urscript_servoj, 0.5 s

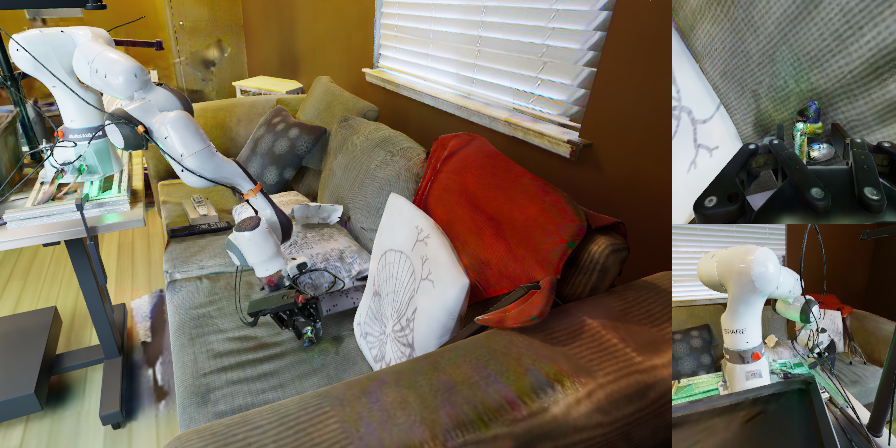R joints -56 101 8 -49 15 173 -129, 452 -579 -378, 33 -24 -91, -75 51 -41, 54. Camera 194 -1394 424, 33 81 -48, 92 -38 0
servoj([-0.9772, 1.7628, 0.1404, -0.8629, 0.2620, 3.0281, -2.2591])
rq_move(98)

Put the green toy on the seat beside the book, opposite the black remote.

servoj([-0.9775, 1.7473, 0.1400, -0.8761, 0.2628, 3.0348, -2.2623])
rq_move(184)
